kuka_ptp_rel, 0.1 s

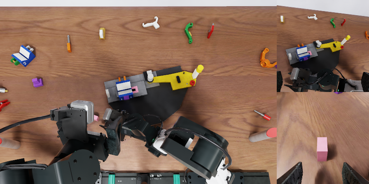R joints 57 117 35 59 -12 -5, 221 149 41, 32 86 -39, 94 -35 0, 47. L joints -71 50 81 -74 -39 -51, 156 109 378, 78 -35 -53, -22 -93 29, 92. Camera 41 24 908, 32 0 -95, 0 -100 0

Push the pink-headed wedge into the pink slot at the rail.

R: PTP_REL {A1 -0.08, A2 0.25, A3 0.18, A4 -0.13, A5 -0.12, A6 -0.06}
R: GRIP(46.8)
L: GRIP(93.0)
